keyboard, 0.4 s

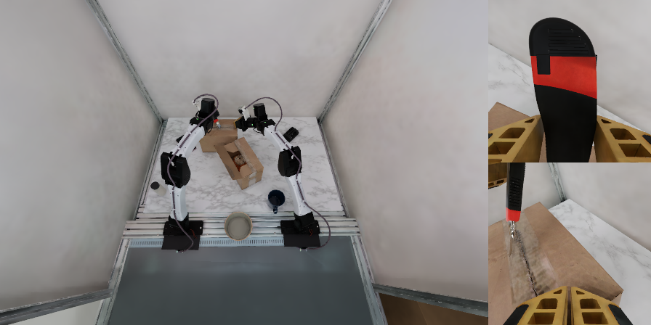R -45 807 729, -86 38 33, 44 25 86, 1. L -190 731 749, -11 48 87, 85 -41 34, 37. Camera 984, 1 87 49, 100 -1 0

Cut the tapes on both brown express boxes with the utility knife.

R> s1 x1 L> x37
